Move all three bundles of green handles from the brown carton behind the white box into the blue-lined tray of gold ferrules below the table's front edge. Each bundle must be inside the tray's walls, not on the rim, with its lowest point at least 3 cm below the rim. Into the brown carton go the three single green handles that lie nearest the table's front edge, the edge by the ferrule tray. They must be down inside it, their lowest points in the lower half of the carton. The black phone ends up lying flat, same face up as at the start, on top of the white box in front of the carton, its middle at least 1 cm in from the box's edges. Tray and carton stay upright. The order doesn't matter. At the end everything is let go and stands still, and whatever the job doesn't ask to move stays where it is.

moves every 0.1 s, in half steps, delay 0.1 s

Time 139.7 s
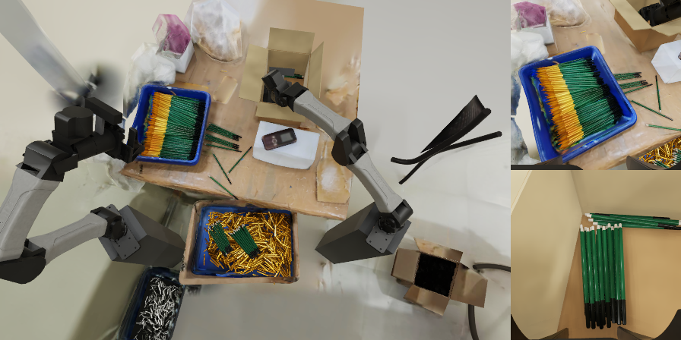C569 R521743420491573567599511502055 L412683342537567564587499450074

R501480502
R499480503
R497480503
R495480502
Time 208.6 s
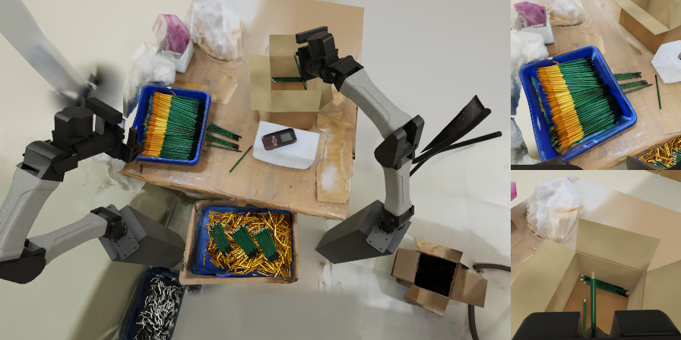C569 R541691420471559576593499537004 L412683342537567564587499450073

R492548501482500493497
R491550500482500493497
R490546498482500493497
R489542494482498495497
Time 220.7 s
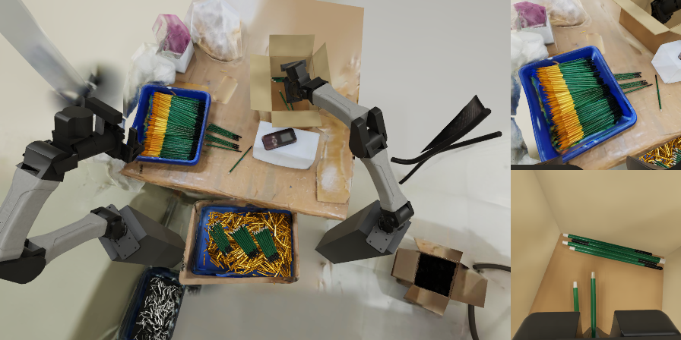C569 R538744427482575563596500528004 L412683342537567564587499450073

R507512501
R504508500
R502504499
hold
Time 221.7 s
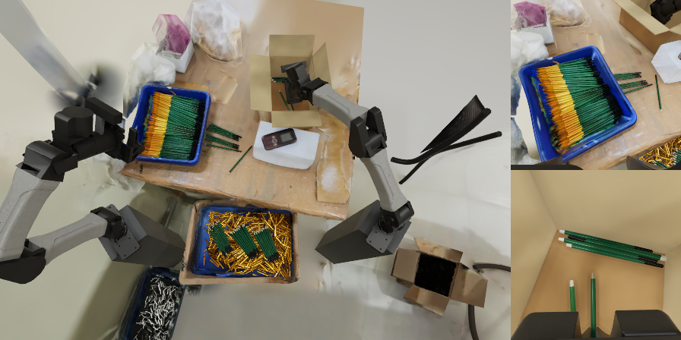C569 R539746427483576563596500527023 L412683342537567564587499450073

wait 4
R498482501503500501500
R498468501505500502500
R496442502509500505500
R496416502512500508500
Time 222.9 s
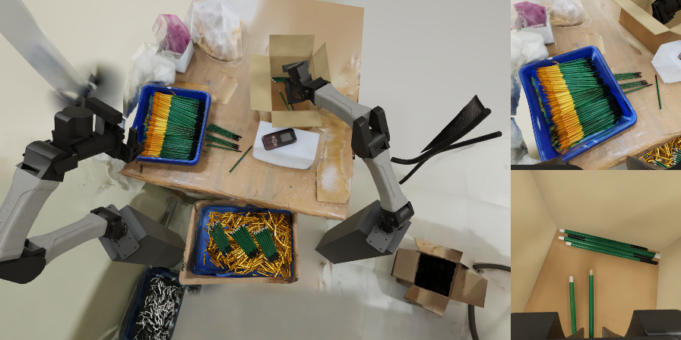C569 R540739426481574564596501527020 L412683342537567564587499450073

R470308476525496511500
R460308463524494509500
R445302459526490508500
R440292454526486510500
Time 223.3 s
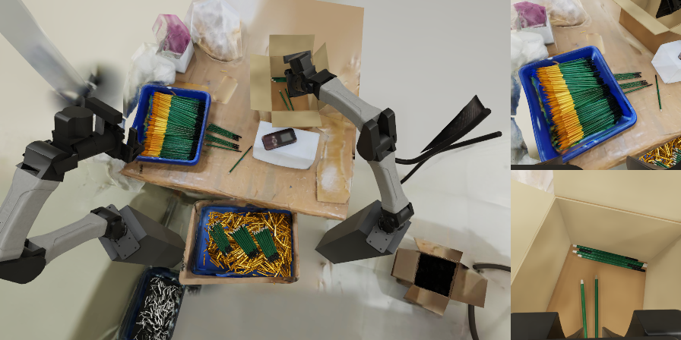C569 R536723420480573565595499530020 L412683342537567564587499450073

R442286449529482511500
R450290446529478511500
R454314431526468510500
R454330422525458511500
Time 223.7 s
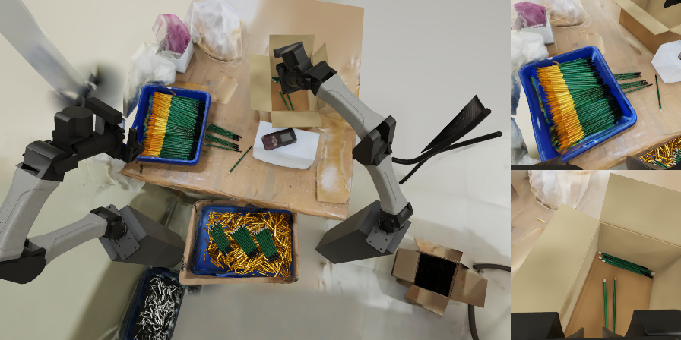C569 R528706413474570566592498539020 L412683342537567564587499450073

R456368412518448512500
R460396404513438510500
R454428402510432507500
R448446403509426505500
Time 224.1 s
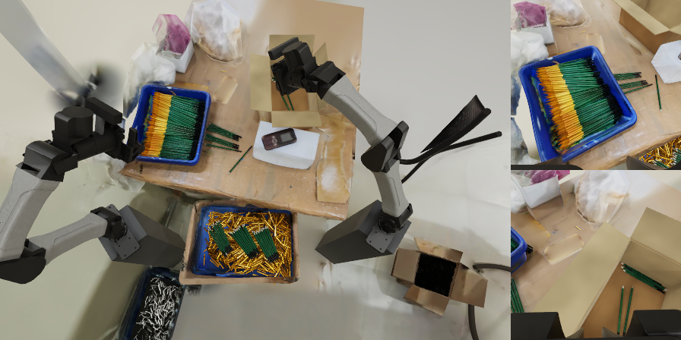C569 R521693400454566559578497563020 L412683342537567564587499450073

R439460402511422504500
R435462404511420504500
R434462405513420505500
R430462406516420506500
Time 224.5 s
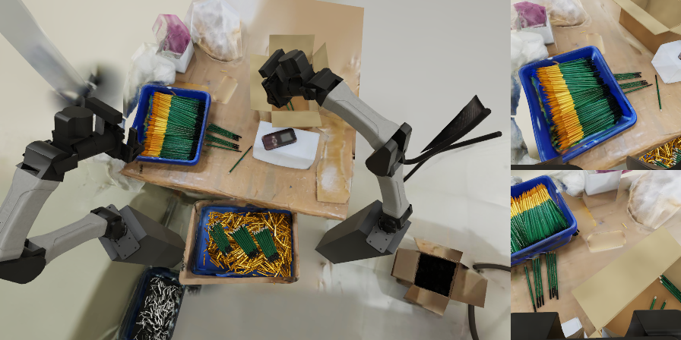C569 R512696388437568538550497587020 L412683342537567564587499450073

R430474406517420503500
R427486405518420501500
R422498412521422502500
R416506419523422503500
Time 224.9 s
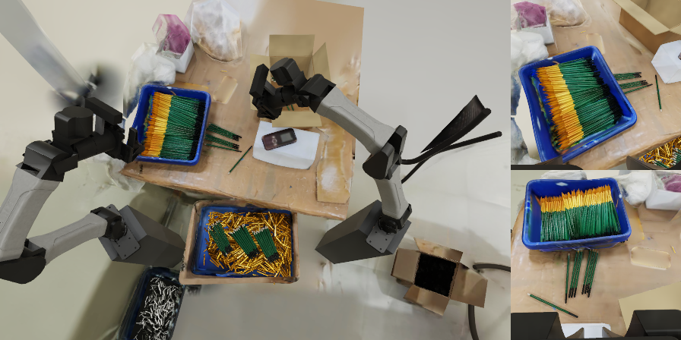C569 R503697376429568517518494598020 L412683342537567564587499450073

R419516422524424505500
R421516426527424507500
R424522429529424511500
R426524432530424513500
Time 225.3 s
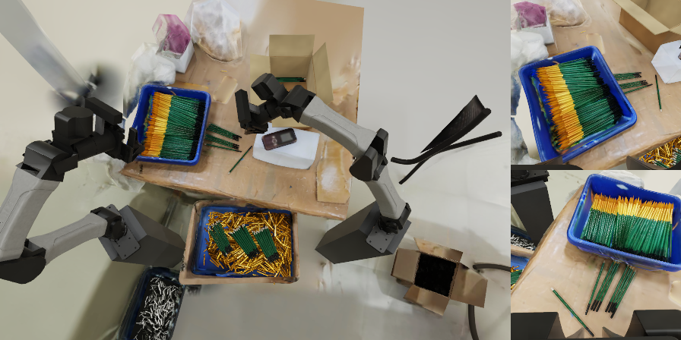C569 R491707363428569492476486596020 L412683342537567564587499450073

R427536434529424516500
R428546438529424516500
R439560446524434514500
R447566454519442513500
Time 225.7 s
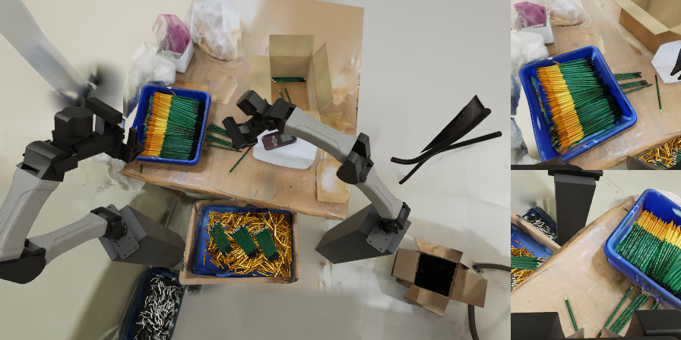C569 R482720353433569473444477580020 L412683342537567564587499450073

R462554469513458510500
R471536480510472509500
R478502490509484509500
R479476492508490512500
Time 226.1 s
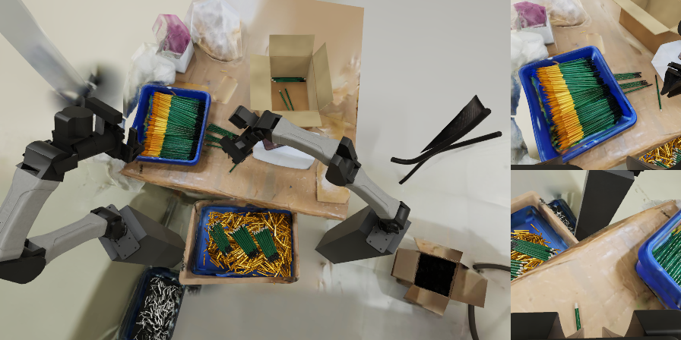C569 R480734350439571464432477569020 L412683342537567564587499450073

R479466492506492513500
R480468494505494511500
R480468494505496511500
R482468493504496509500
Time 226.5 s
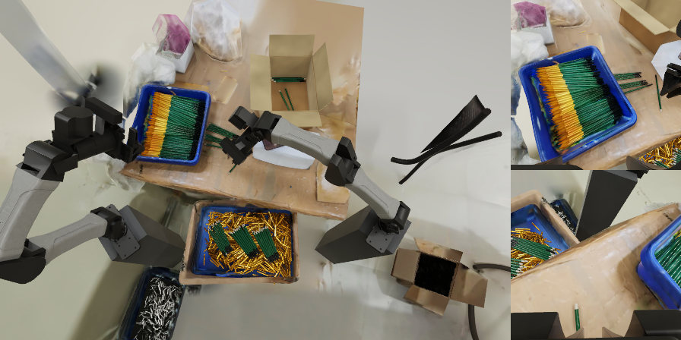C569 R479733350439570464431475568020 L412683342537567564587499450073

R486474493503496507500
R489478494502498505500
R498494496
hold
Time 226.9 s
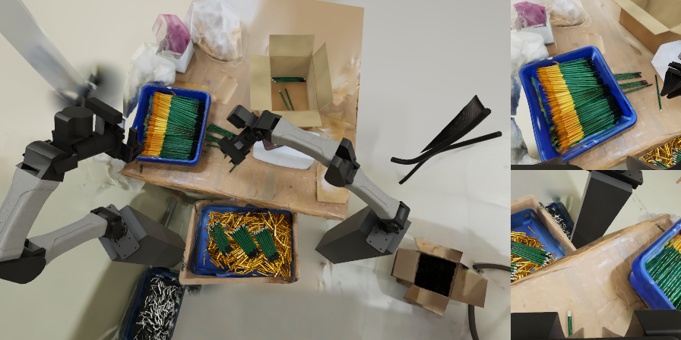C569 R477730349437568464431471566020 L412683342537567564587499450073

hold
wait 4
R504516500498500496505
R504532500498500495505
R505548498496500491505
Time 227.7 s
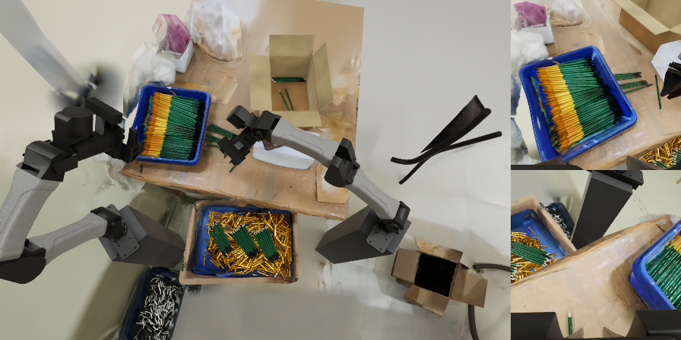C569 R477730349437568464431471566025 L412683342537567564587499450073

R507564497494500487500
R510576498493500485500
R508574499494500487500
R504550500497500493500
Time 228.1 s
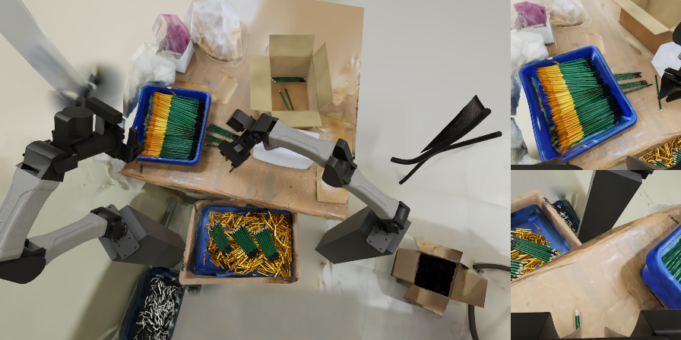C569 R478739348441571461429478567026 L412683342537567564587499450073

R503534501
R503530501498500496500
R506536499497500493500
R506538499497500493500
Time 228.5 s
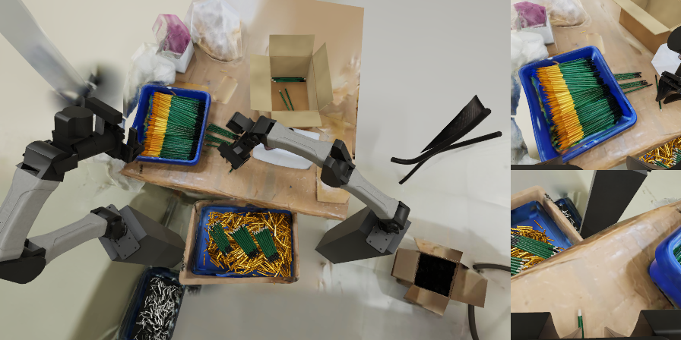C569 R478741348442571461429479567026 L412683342537567564587499450073

R504538498498500495500
R502532499498500496500
R503528501
R504528500
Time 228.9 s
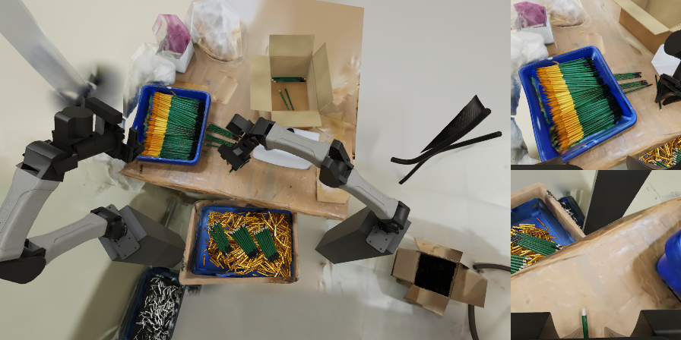C569 R478744348443572460429481567026 L412683342537567564587499450073

R506526499498500495500
R504520498
R502518499
R501516502
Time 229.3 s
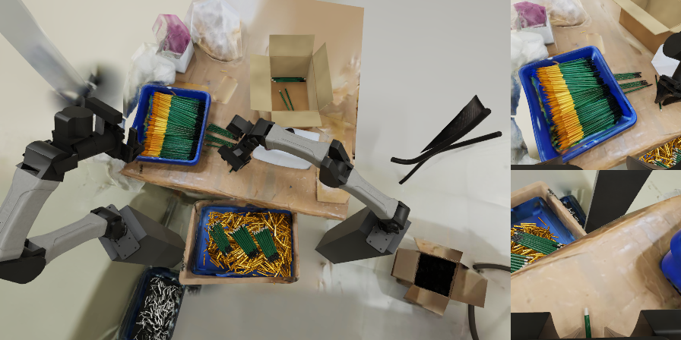C569 R479746347444572460429482568026 L412683342537567564587499450073

R499510503
R500512500
R500510500
R500510500
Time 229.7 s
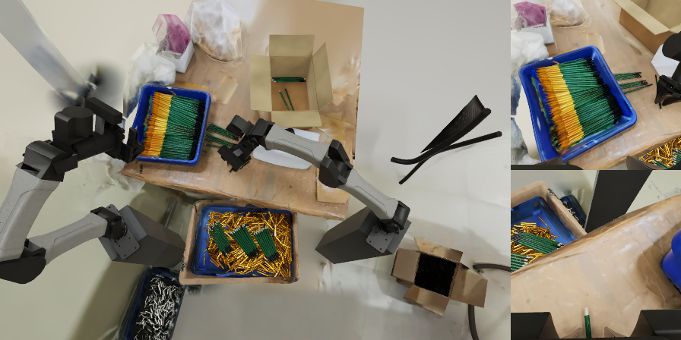C569 R479746347444572460429482568026 L412683342537567564587499450073

R501510502
R501510502
R502510499
R502510499
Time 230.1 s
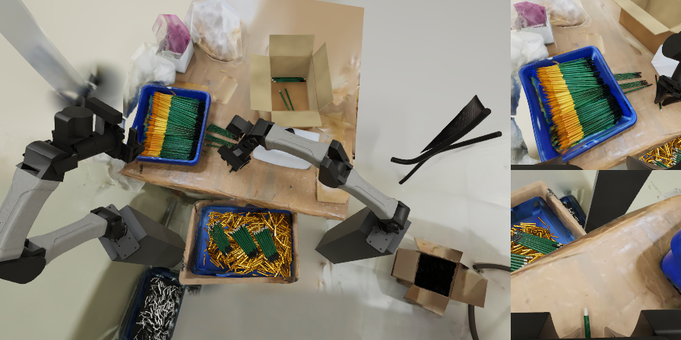C569 R479746347444572460429482568026 L412683342537567564587499450073

R502510499
R503510501
R503512501499500498492
R502512499499500498492
R502512499499500498489
R503510501
R505512502500502496494
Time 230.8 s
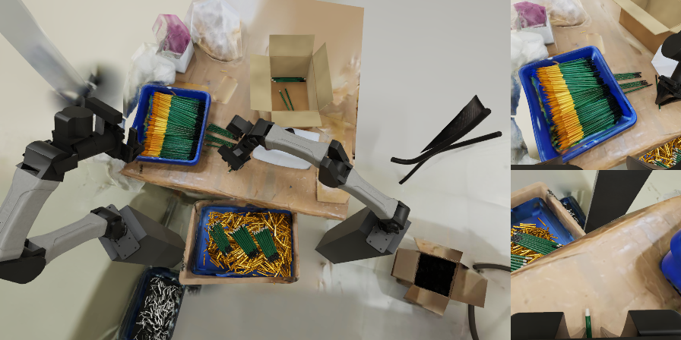C569 R479746347443572459429482568011 L412683342537567564587499450073

R505510502
R506510499
R506510499
R506510499500502496491
R506510499500502496491
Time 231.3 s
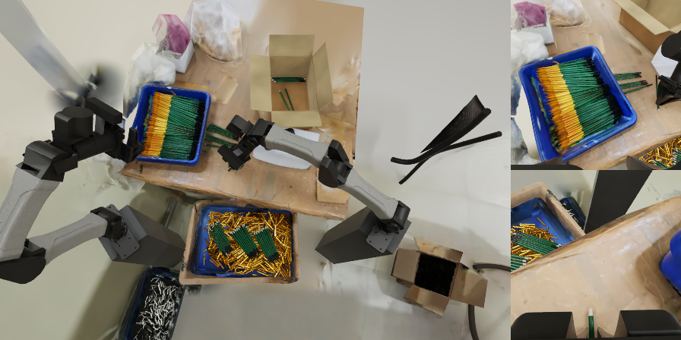C569 R478746347443571459428482567007 L412683342537567564587499450073

R504508500
R504508500
R504508500
R504508500
R504508500
R504508500
R504508500
R504508500
R504508500
R504508500
R504508500
R504508500
R504508500
R504508500
R504508500
R504508500
R503498501502500499497
R501486502503500501497
R497466503504500505497
R494444505504500509497
R490410507509500516497
R486376508512500521497
R487342510514500527497
R485308511516500532497
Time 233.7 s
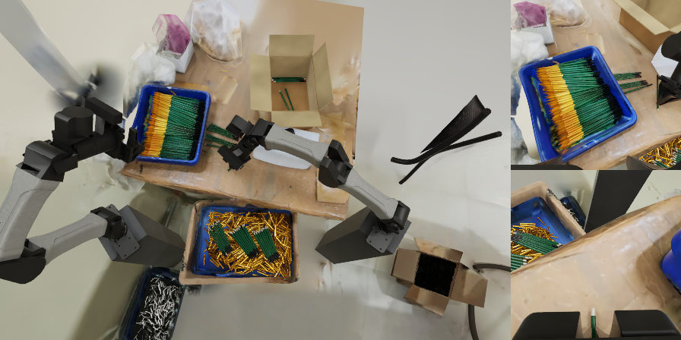C569 R479746348443572460429481568004 L412683342537567564587499450073

R485276505518500540497
R486258502520498544497
R491258500520498544497
R498270495519498542497
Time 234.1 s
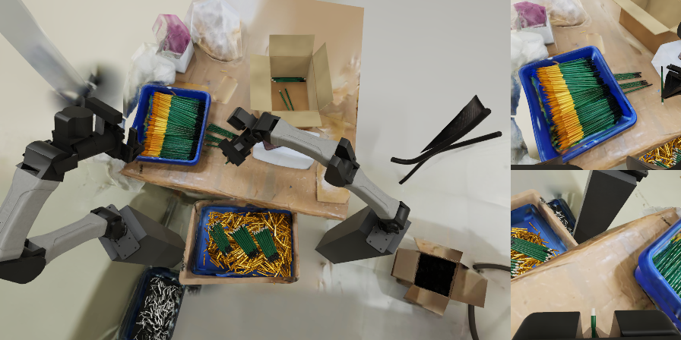C569 R477727349436568466432469566004 L412683342537567564587499450073

R503288492515498539497
R508300488514496536497
R508334488511496530497
R506360489510496526497
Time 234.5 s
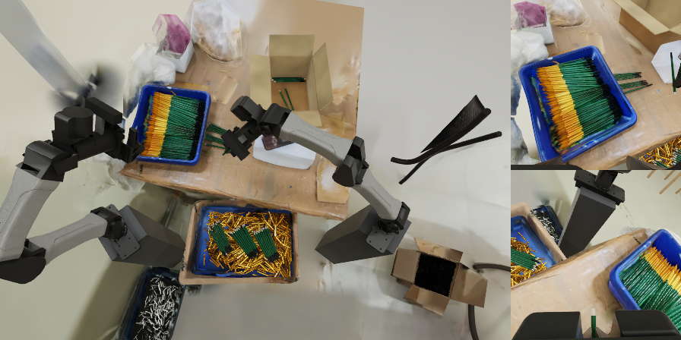C569 R477714350431565469434461565004 L412683342537567564587499450073

R504370489509496525497
R504372489509496525497
R502370490510496526497
R501372493510496526497
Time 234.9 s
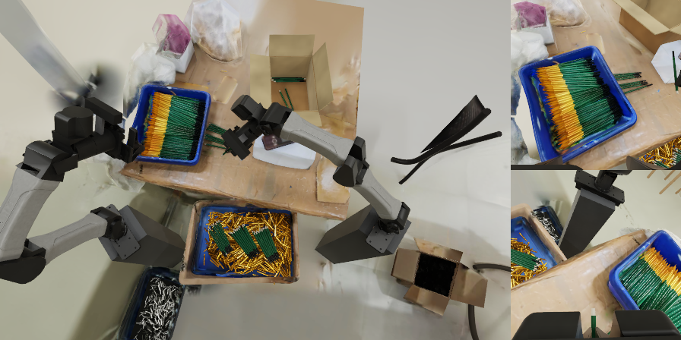C569 R477713349431565469434461565004 L412683342537567564587499450073

R503378492509496525497
R500394491508496523497
R502424490505496515497
R502464495501498508497
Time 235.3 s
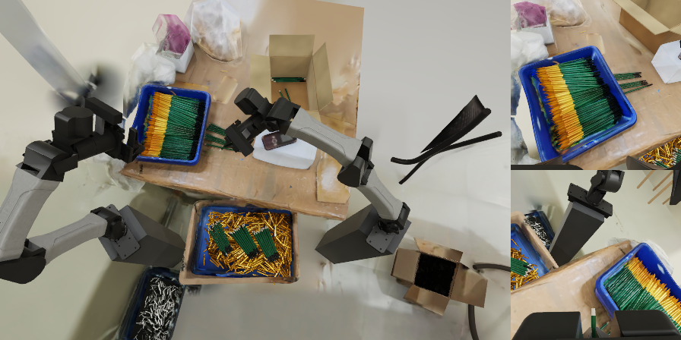C569 R477697349424558471438452562004 L412683342537567564587499450073

hold
R500522500
R502526499498500495497
R502526499498500495497
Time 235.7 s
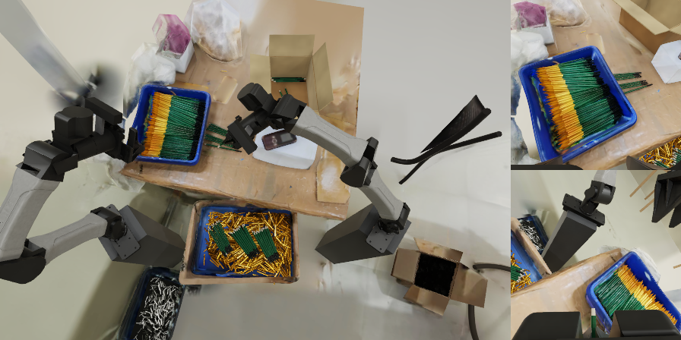C569 R477694348423557470439450561004 L412683342537567564587499450073

R502522499498500495497
R500510500
R499506503
R499504503
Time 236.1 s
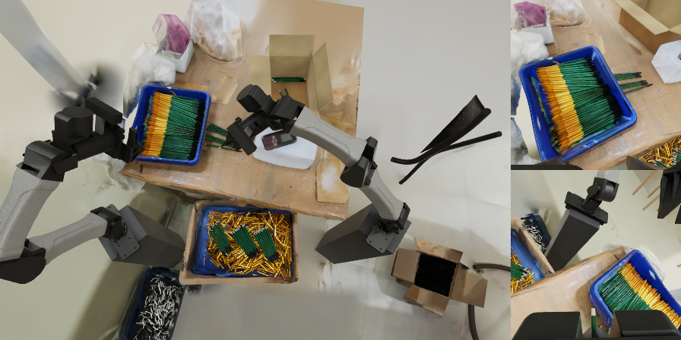C569 R477696348424557470438451562004 L412683342537567564587499450073

R498504501
R496502502
R496502502
R497508503
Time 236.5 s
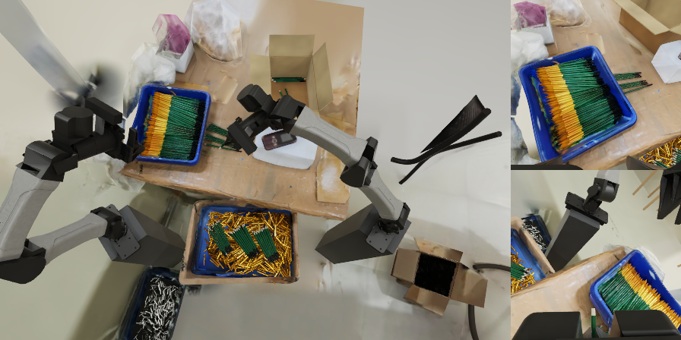C569 R477695348424557470439451562004 L412683342537567564587499450073

R499512503
R498512501
R498512501
R498510501
R498508501
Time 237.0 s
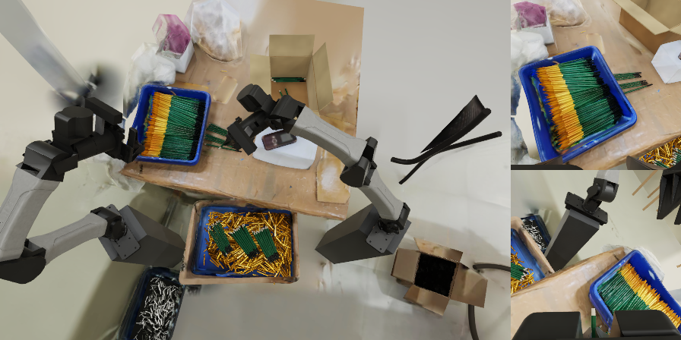C569 R477696348424558470438451562004 L412683342537567564587499450073

hold
hold
hold
hold
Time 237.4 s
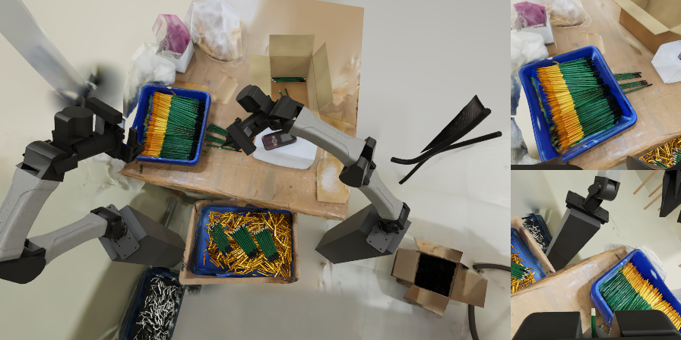C569 R477697348424558470438452562004 L412683342537567564587499450073

R515480509494518496497
R529464516490534491497
R547452527484552488497
R562434531479564487497
R575422535477570488497
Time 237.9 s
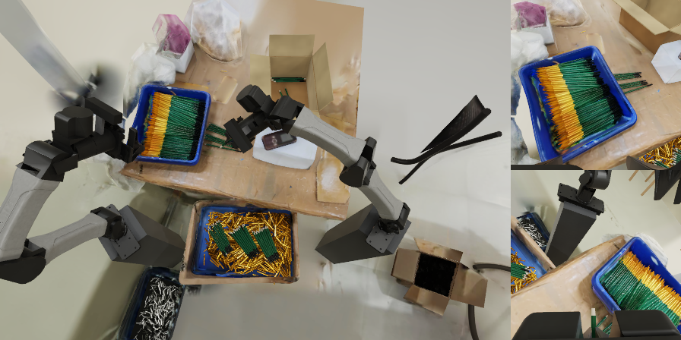C569 R480697351424562479447460574004 L412683342537567564587499450073

R583418540476574491497
R586428549475578494497
R588440555473580494497
R591454556472580497497
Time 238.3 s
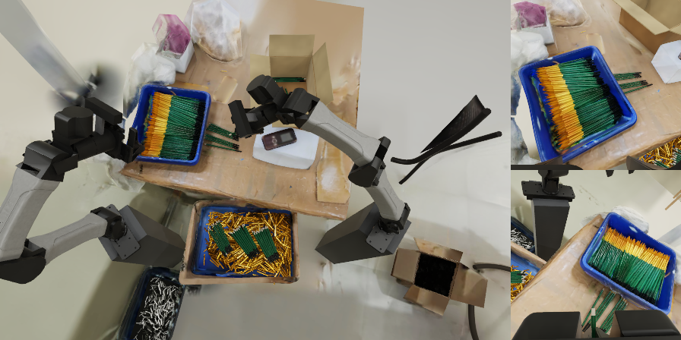C569 R490688358423564499474470592004 L412683342537567564587499450073

R591460556471580500497
R589460557473578503497
R586456560477578508497
R588456564479578512497
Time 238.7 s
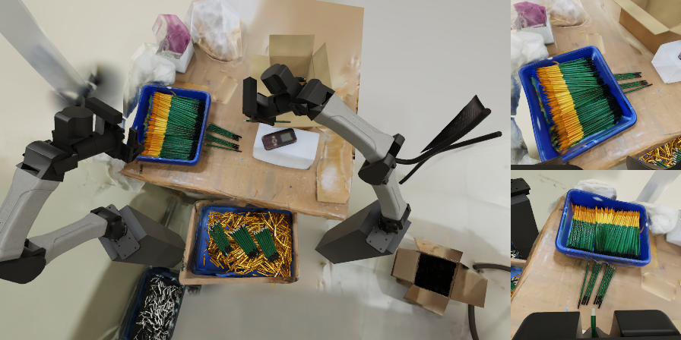C569 R501686367428567518508483598004 L412683342537567564587499450073

R588456566482580513497
R590460574483580516497
R590464580486580517497
R594470587488578518497
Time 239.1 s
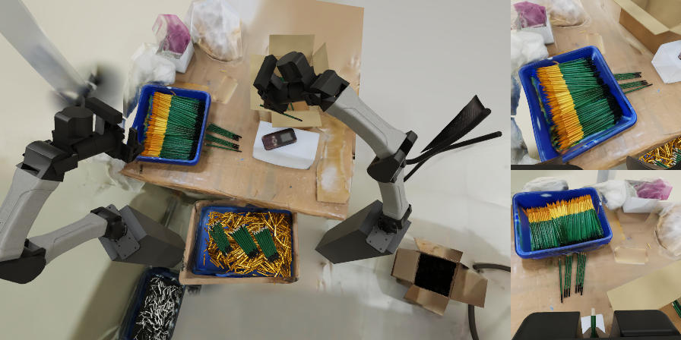C569 R512683379435566538544492589004 L412683342537567564587499450073

R595474596493578518497
R595478600497576519497
R594482603499572518497
R587490606502566514497
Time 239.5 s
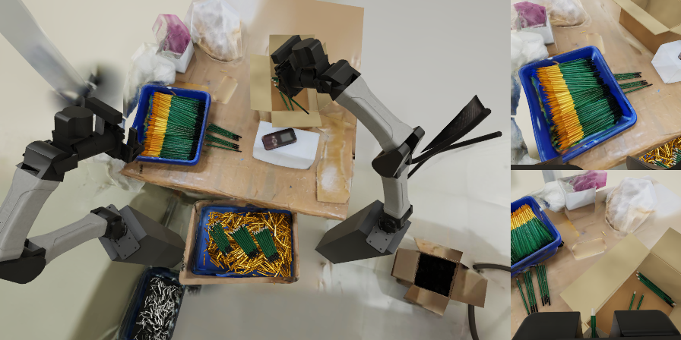C569 R525682397449563558574498567004 L412683342537567564587499450073

R579502609504560514497
R561520617506554513497
R551540620505550511497
R538564615502544510497
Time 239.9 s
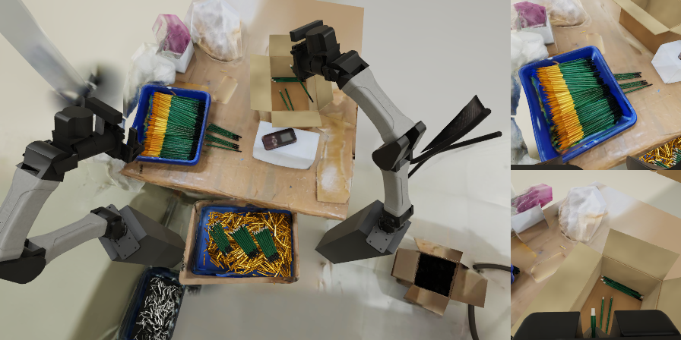C569 R536684415463558573589500545004 L412683342537567564587499450073

R528576608502538510497
R519586588501528506497
R514590570498522505497
R510580546497516503497
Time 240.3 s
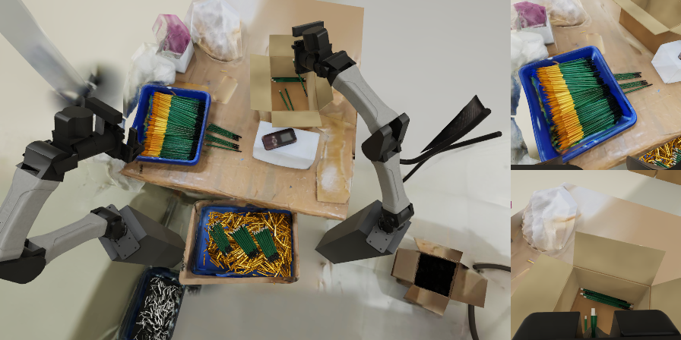C569 R538697430472556578595502532004 L412683342537567564587499450073

R509570529495512502497
R510550513494510501497
R511538506493508499497
R513532505493506499497
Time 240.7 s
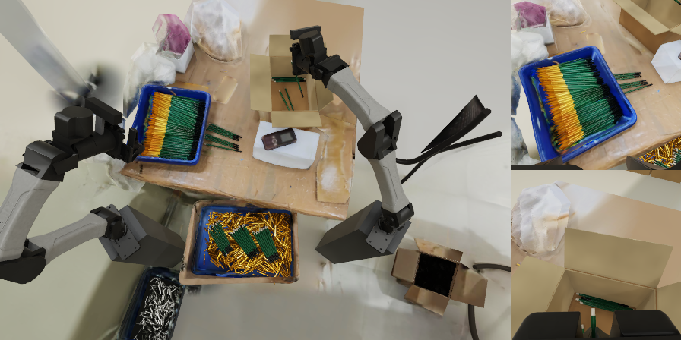C569 R538704434474556579596503529004 L412683342537567564587499450073

R512526503496506500497
R512520503496506500497
R512518503496506500497
R512516501496506500497
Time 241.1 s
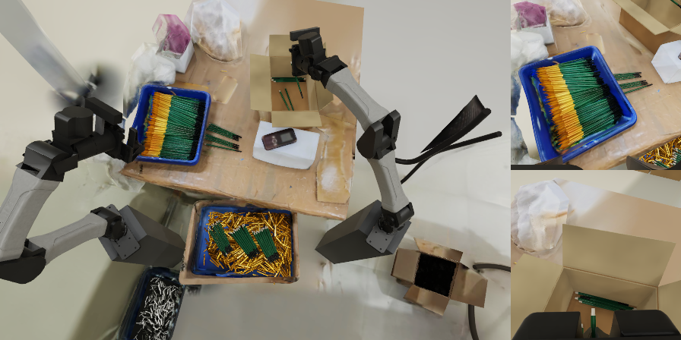C569 R538705435475556579596503528004 L412683342537567564587499450073

R509516500
R506516499
R501514497
R501512497
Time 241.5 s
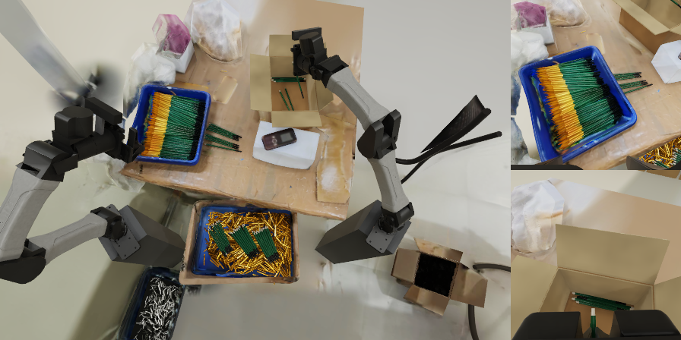C569 R539706435476557579596504526004 L412683342537567564587499450073

R499508498
R499504498
hold
R497496499
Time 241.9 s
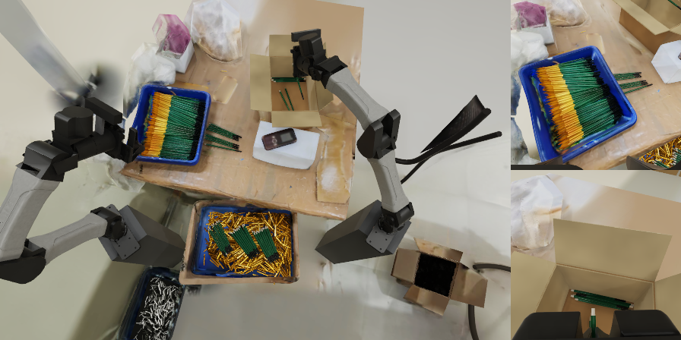C569 R539708435477558578596503526004 L412683342537567564587499450073

R498496501
hold
hold
R498496501
R498496501
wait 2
R498518501498502501497
R496538502494504501497
R496564502491504500497
R496582502487506499497
R497590499486504498497
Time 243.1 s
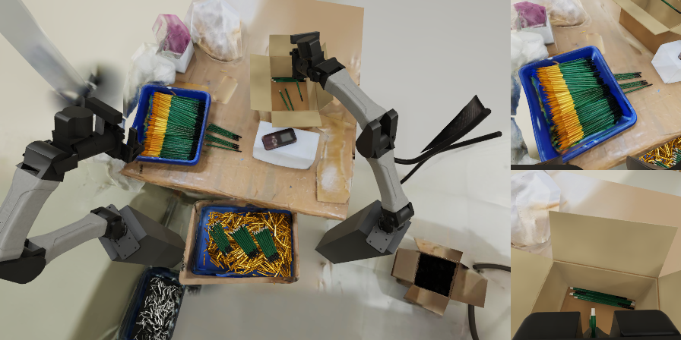C569 R539715435478561576597504524004 L412683342537567564587499450073

R499588498485504496497
R501584497487504495497
R501580497489502494497
R503574497489502494497
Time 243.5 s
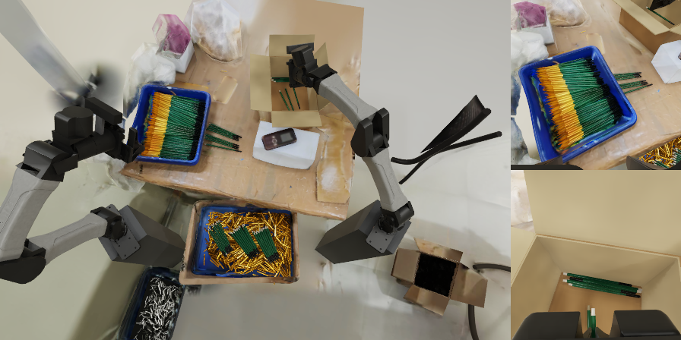C569 R539729434482568571597502523004 L412683342537567564587499450073

R502572495490502493497
R502564495491502495497
R502554495493500494497
R501538497
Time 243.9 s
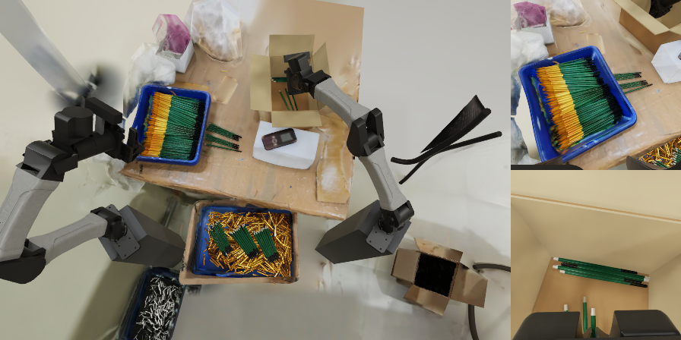C569 R540740433485573567598500522004 L412683342537567564587499450073

R501528497497500497497
R501526497
R501526497497500499497
R501520497
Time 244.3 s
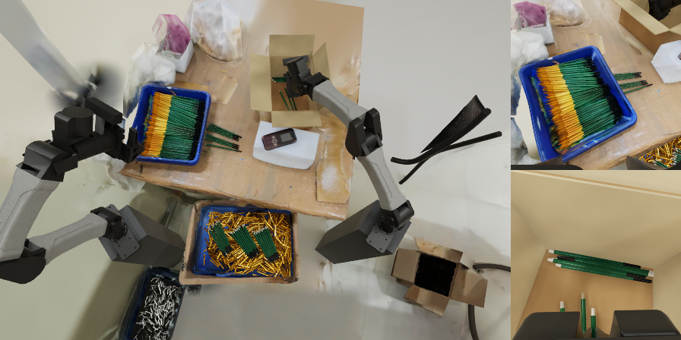C569 R540743433486574566598499522004 L412683342537567564587499450073

R499516498
R499514498
R499512498
R499510498
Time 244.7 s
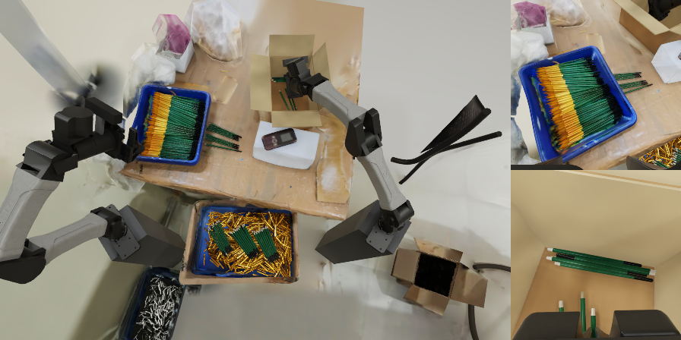C569 R540744433486574566598499522004 L412683342537567564587499450073

R499510498
R501510497
R499506498
hold
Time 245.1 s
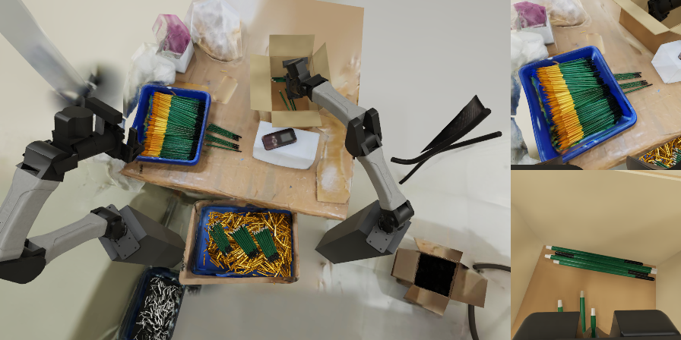C569 R541746433486574565598499522004 L412683342537567564587499450073

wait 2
R500500500500500500515
R500500500500500500515
R500500500500500500513
hold
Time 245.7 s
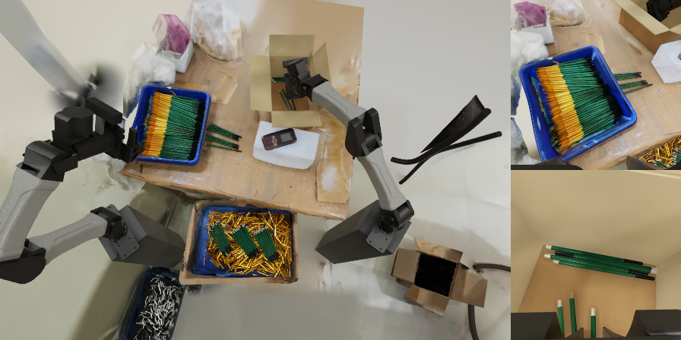C569 R541746433486574565598499522020 L412683342537567564587499450073

hold
hold
hold
R498484501
